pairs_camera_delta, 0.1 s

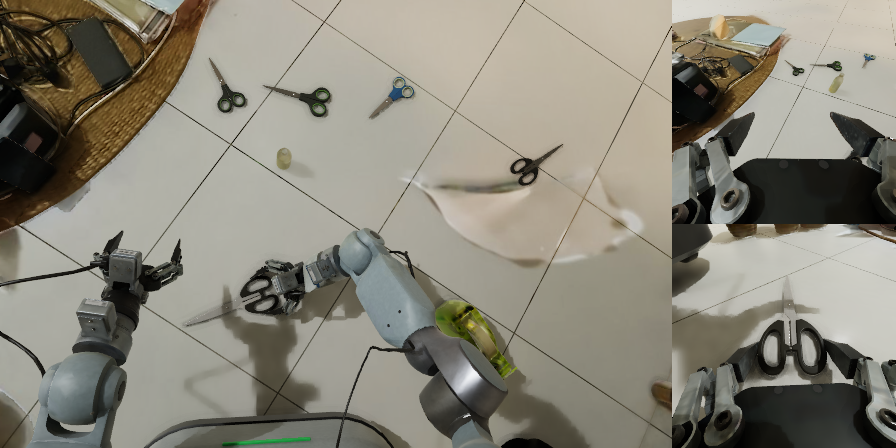R -185 172 1056, -82 37 44, -38 -92 9, 89. L -342 21 818, 1 -70 72, 98 15 13, 101. Camera 1090, 14 -16 -98

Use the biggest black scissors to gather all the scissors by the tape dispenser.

R: position x=+14 y=-7 z=-23 rotation rx=+1.6 ry=+1.6 rz=-0.7 grip=-41
